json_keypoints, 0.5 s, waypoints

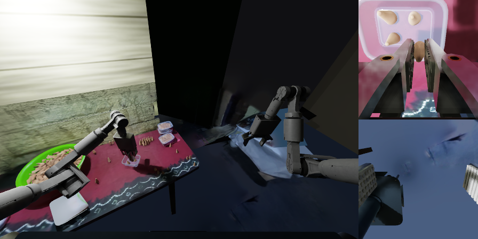R 513 -415 198, 3 -1 -100, 0 -100 1, 81. L 510 292 74, -1 0 -100, -12 -99 1, 10. Base. Camera 54 1 728, 79 0 -61, 0 -100 0
{"right": {"points": [509.2, -413.9, 317.4, 512.9, -364.4, 197.2, 513.3, -465.0, 197.9]}, "left": {"points": [511.4, 292.6, 193.8, 508.1, 277.0, 73.9, 511.9, 307.1, 73.7]}, "base": [0.0, 0.0, 0.000]}

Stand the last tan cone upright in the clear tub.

{"right": {"points": [509.2, -413.9, 317.5, 512.8, -364.6, 197.1, 513.2, -465.2, 197.9]}, "left": {"points": [514.5, 294.7, 179.6, 511.9, 281.1, 59.7, 515.1, 306.5, 59.5]}}
